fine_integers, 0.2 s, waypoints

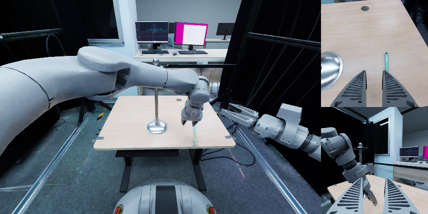R 346 -270 255, 74 67 0, 67 -74 0, 59. L 468 -141 68, 46 -7 -88, -14 -99 1, 45. Base. Camera -121 26 568, 84 0 -54, 0 -100 0
34597,-27033,25493,-17936,-6898,-17867,5901,46797,-14086,6844,30039,-2137,7420,4520,0,0,0

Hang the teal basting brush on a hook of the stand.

34584,-27018,25475,-17956,-6855,-17848,6033,48105,-15734,7011,30040,-2222,7662,3290,0,-3,-4
